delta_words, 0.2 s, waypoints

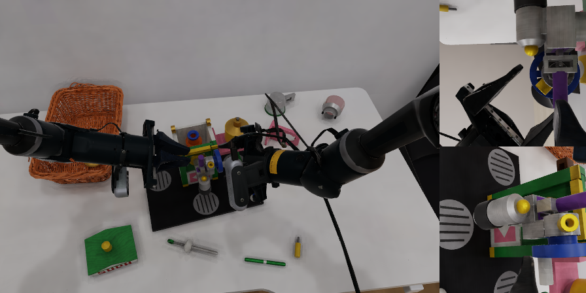R 18 527 360, -63 60 49, -19 -73 66, 59. L -73 519 364, 88 45 15, -15 -5 99, 21. Camera 695, 0 80 60, 100 0 0

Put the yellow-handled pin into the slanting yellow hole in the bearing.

R right 4 up 1 near 2 tipaway 0 close 1 L left 3 up 2 near 3 tipnear 1 open 1
